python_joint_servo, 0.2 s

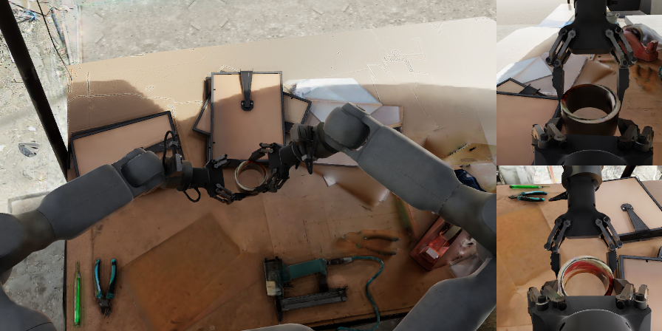R joints 31 34 -77 88 52 -14 -56, 499 -105 131, 0 67 -75, 100 -1 0, 81. L joints 151 61 -89 -80 -73 -6 32, 499 -98 107, 1 -87 -50, -100 -1 0, 81. Camera 103 -37 1207, 37 -6 -93, -15 -99 0
right.servo_j([0.538, 0.588, -1.347, 1.537, 0.911, -0.238, -0.980])
right.gripper.move(0.081)
left.servo_j([2.633, 1.060, -1.546, -1.404, -1.281, -0.103, 0.559])
left.gripper.move(0.081)

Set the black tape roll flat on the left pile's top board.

right.gripper.move(0.089)
left.gripper.move(0.063)
